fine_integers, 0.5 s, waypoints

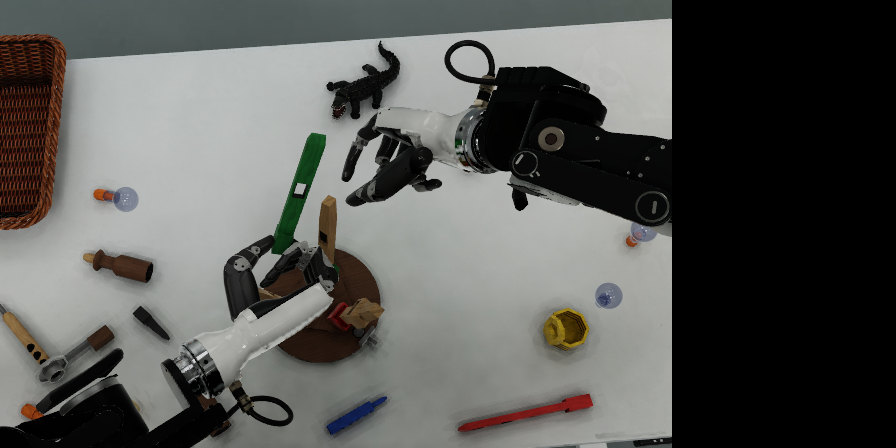R 416 -30 246, -18 93 -33, 92 4 -39, 26, tips -66 117 167, -74 168 184, -68 118 134, -87 121 123, -107 124 112. L 382 40 197, 93 -3 -35, -10 -98 -18, 14, tips 29 117 189, 31 170 199, 38 127 148, 59 132 142, 80 136 135. Camera 102 10 931, 37 -3 -93, -9 -100 0
41627,-2968,24552,-15365,-12152,-6350,2637,-6600,11684,16749,-7412,16793,18434,-6777,11764,13447,-8737,12051,12308,-10703,12368,11235,38202,4009,19662,-24951,2883,-17304,1440,2910,11675,18891,3139,16985,19889,3765,12695,14827,5913,13166,14161,8045,13550,13526

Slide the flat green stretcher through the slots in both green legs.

41757,-1406,25184,-15824,-10758,-6536,2437,-6590,11757,16712,-7412,16795,18435,-6777,11764,13447,-8735,12050,12306,-10703,12368,11235,37831,2102,17880,-26606,1546,-16086,0,2904,11587,18900,3140,17038,19898,3764,12695,14824,5913,13166,14160,8044,13549,13523
